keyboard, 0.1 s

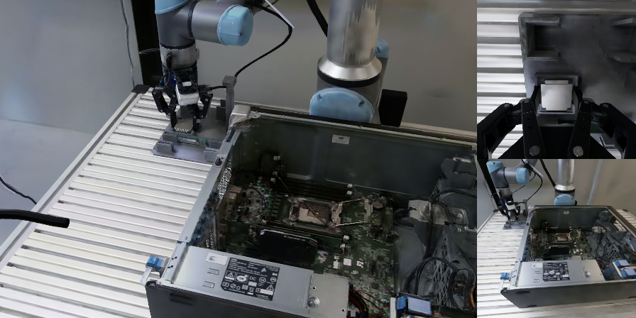R -128 623 891, 0 100 0, 97 0 -24, 51. Camera 639, 0 63 77, 100 0 0

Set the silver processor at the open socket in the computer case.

> x33
